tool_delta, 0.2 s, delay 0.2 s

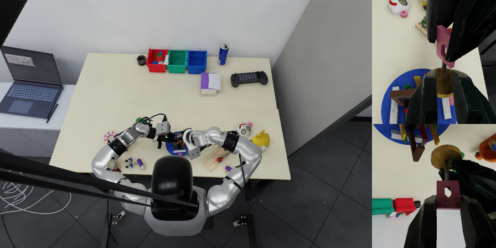R -43 847 391, -47 77 43, -83 -24 -50, 20. L -62 881 391, 87 50 -2, -2 -1 -100, 14. Camera 1058, -2 88 47, 100 2 0

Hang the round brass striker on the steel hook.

R500500500500500500480 L500499480501500500499
